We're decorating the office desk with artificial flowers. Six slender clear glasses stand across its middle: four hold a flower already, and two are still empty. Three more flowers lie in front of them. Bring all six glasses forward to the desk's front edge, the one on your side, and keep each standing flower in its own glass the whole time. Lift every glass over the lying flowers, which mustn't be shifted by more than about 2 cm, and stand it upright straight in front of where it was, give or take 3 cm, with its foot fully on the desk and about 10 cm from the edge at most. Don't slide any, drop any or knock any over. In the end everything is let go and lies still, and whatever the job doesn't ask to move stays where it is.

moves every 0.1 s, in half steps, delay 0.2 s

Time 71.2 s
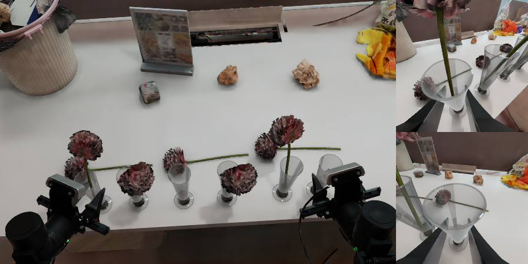C557 R557694347476529593597500525035 L435691341542528587590501456036

R499520493492500499490 L497516497493498501490
R502518493493502501490 L496516495493498501490
R502518493493500501490 L496516495493498501490
R501516494493500501490 L499516496493498501490
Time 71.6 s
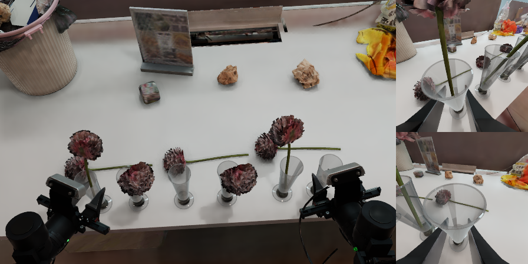C557 R557694347476529593597500525035 L435691341542527587590501456036

R501516494493500501490 L499516496493500501490
R501516494492500499490 L496514495494498502490
R501516494493500501490 L498514494494500502490
R501516494494500499490 L498514494493500501490
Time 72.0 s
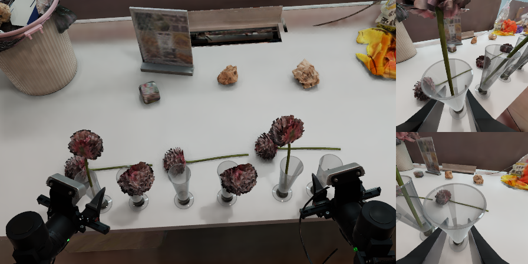C557 R557694347476529593597500525035 L435691341541527587590502456036

R499516493494500499490 L501514494494500499490
R499516493493500501540 L501514494494500499540
R501516494493500501540 L501514494494500499540
R502502499499500498540 L502498499502502499540
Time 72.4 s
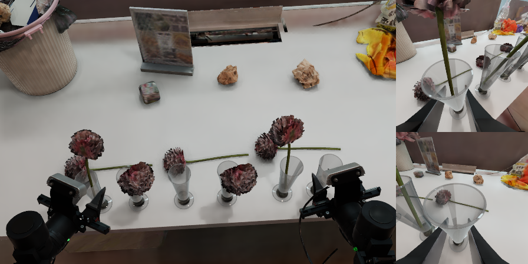C557 R557696346476532592597501525046 L434694340540531586590501457047

R501482507507500499522 L503480507510502500520
R501484507507500499509 L503480507507502499507
R501488504 L503488503
R500492503 L503494500
